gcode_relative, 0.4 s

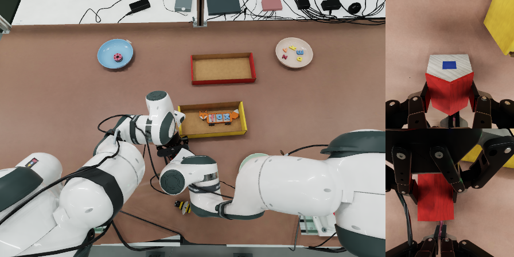R 126 101 33, 29 3 -96, 20 -98 3, 6. L 179 121 34, -35 -10 -93, 24 -97 1, 52. Camera -12 26 938, 33 2 -94, -1 -100 -2

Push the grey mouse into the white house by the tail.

T1 G91 G1 X-0.6 Y-0.2 Z0.2 A0.0 B0.0 C0.0 S0.0
T2 G91 G1 X0.6 Y0.0 Z0.0 A0.0 B0.0 C0.0 S11.9
